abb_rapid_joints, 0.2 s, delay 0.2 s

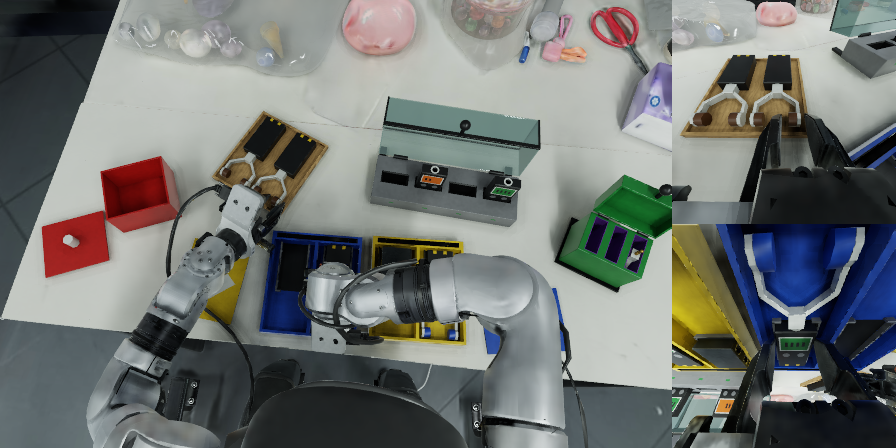R joints -97 -16 101 -7 -22 14 66, 244 40 24, 30 1 -95, -6 100 -1, 40. L joints -15 41 -14 0 -36 21 -6, 360 163 19, 83 -33 -44, -38 -93 -2, 24. Camera 94 17 692, 34 5 -94, 15 -99 0
T_ROB_R: MoveAbsJ [-96.9,-16.1,100.7,-7.0,-21.9,13.5,65.8], vmax, fine, tool0;
T_ROB_R: g_MoveTo 39.8;
T_ROB_L: MoveAbsJ [-15.0,40.7,-13.9,-0.2,-35.6,21.3,-5.9], vmax, fine, tool0;
T_ROB_L: g_MoveTo 24.4;

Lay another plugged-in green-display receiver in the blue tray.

T_ROB_R: g_MoveTo 29.2;
T_ROB_L: MoveAbsJ [-15.7,40.5,-14.4,0.1,-35.6,21.4,-5.9], vmax, fine, tool0;
T_ROB_L: g_MoveTo 24.3;
